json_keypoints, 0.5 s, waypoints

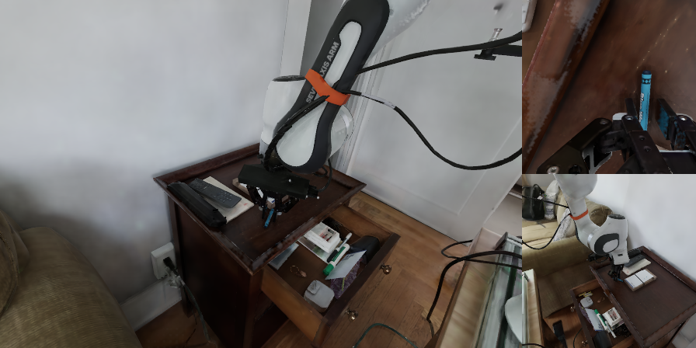R 512 55 16, 0 0 -100, 88 48 0, 26. Camera 190 447 450, 59 -62 -52, -69 -72 9
{"arm": {"points": [512.4, 54.5, 136.2, 492.3, 43.8, 16.1, 532.6, 65.8, 16.2]}}

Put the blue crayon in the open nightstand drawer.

{"arm": {"points": [512.9, 54.3, 134.6, 504.4, 49.5, 14.6, 521.8, 59.3, 14.6]}}
